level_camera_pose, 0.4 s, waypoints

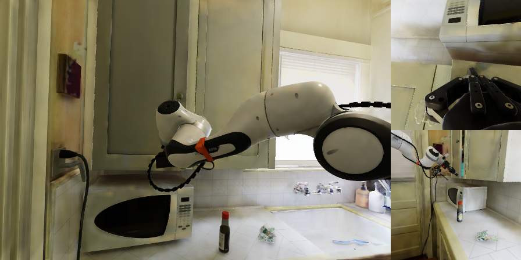R -84 155 831, 0 65 76, -99 12 -10, 1. Camera 529, 0 0 100, 100 -5 0
R479539458500565576401512490001

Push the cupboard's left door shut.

R477539462499566575401508491000
